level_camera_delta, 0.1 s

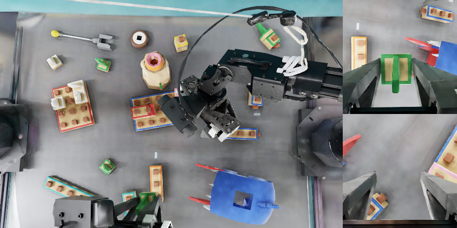R 63 597 47, -19 89 -42, -62 23 75, 47. L -42 465 -105, 33 81 49, 91 -42 8, 30. Camera 721, 0 99 12, 100 0 0

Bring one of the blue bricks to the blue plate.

R536501518510518491501 L499490532501499490470
